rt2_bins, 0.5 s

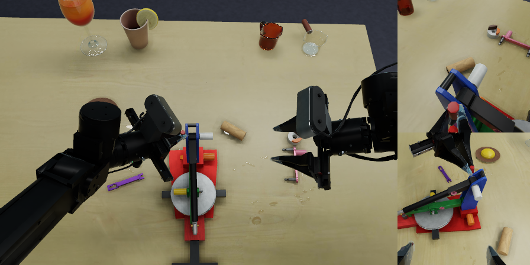R 382 -155 215, 12 86 -50, 98 -18 -8, 58. L 434 27 137, 43 -75 -50, -87 -50 1, 8. Camera 158 -11 746, 42 0 -91, -1 -100 0

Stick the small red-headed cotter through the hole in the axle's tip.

0 141 94 92 115 124 132 157 127 130 128 128 128 128 194
